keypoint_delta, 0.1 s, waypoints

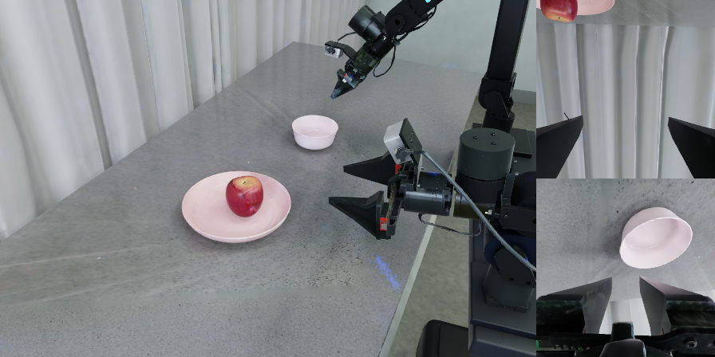R 177 504 1102, -55 83 14, -42 -13 -90, 32. L 110 393 542, -92 13 36, -36 0 -93, 85. Camera 628, 0 57 82, 100 0 0

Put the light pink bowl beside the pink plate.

R491508506510508488513508496
